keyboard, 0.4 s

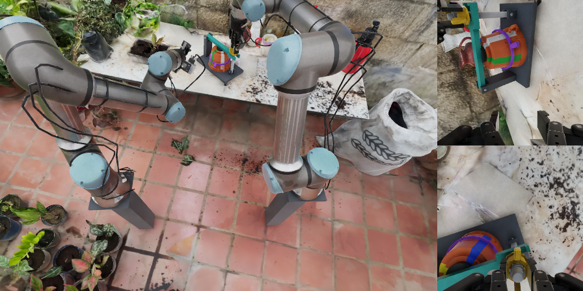R 91 775 973, -5 100 -2, 41 0 -91, 28. L -137 759 908, 19 55 81, -46 78 -42, 52. Camera 947, 2 87 49, 100 -2 0

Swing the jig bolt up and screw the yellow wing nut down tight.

R> f2 k2 e40 l1 x28
